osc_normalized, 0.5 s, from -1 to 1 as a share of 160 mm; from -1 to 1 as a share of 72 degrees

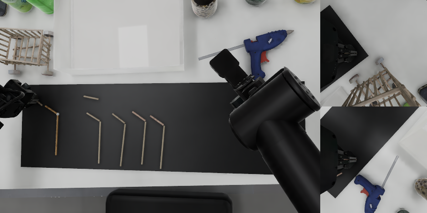R 501 -290 19, 8 7 -99, 64 -76 0, 3. L 520 292 19, 7 8 -99, 77 -63 0, 3. Camera 444 -207 862, 5 16 -99, -1 -99 -16

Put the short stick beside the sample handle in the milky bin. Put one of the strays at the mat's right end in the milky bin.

[0.040, 0.242, 0.318, 0.032, -0.051, -0.114, 1.00, 0.018, -0.185, 0.320, 0.038, -0.035, -0.147, 1.00]
